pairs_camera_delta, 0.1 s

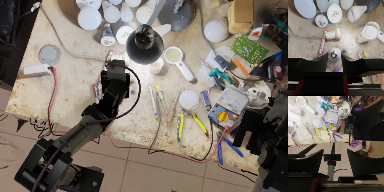R 300 112 834, 13 -26 96, 96 28 -6, 87. L -94 -60 1122, 10 -70 71, 99 12 -2, 46. Camera 1154, 0 -21 -98

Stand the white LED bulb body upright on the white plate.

R: position x=+0 y=+0 z=+0 | L: grip=-8
